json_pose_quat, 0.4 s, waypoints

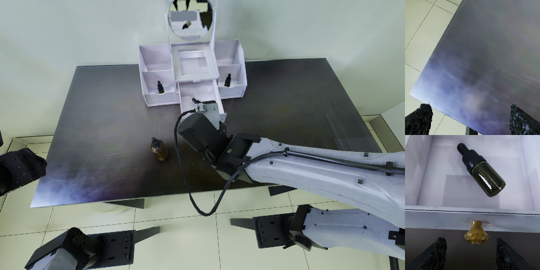R 311 -46 103, 77 5 -64, 7 -100 1, 43. L 190 380 173, 46 23 -86, 45 -89 0, 64. Camera 55 1 568, 44 -8 -90, -9 -99 4
{"right": {"position": [0.311, -0.046, 0.103], "rotation": [0.013, -0.905, -0.035, -0.423], "gripper": 0.043}, "left": {"position": [0.190, 0.380, 0.173], "rotation": [0.060, -0.938, -0.222, -0.258], "gripper": 0.064}}

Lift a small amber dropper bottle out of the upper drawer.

{"right": {"position": [0.323, -0.047, 0.190], "rotation": [0.020, -0.931, -0.032, -0.362], "gripper": 0.044}}
